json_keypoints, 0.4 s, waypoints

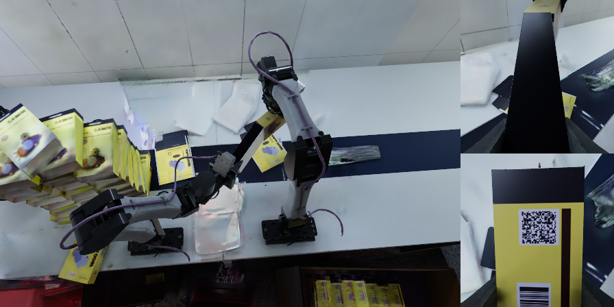R 397 -252 252, 26 -38 -89, -81 -58 0, 44. L 219 -62 204, 72 -67 -19, -67 -74 7, 37. Camera -145 -22 968, 46 -3 -89, -8 -100 -1
{"right": {"points": [365.0, -207.2, 358.0, 422.7, -234.0, 251.4, 370.7, -271.0, 251.7]}, "left": {"points": [132.8, 17.5, 226.7, 200.2, -83.6, 205.6, 238.3, -41.3, 201.8]}}

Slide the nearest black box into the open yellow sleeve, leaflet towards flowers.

{"right": {"points": [360.5, -204.9, 358.9, 410.8, -230.3, 249.6, 367.9, -262.2, 250.4]}, "left": {"points": [117.9, 26.2, 221.4, 190.7, -69.4, 199.6, 220.6, -35.3, 197.1]}}
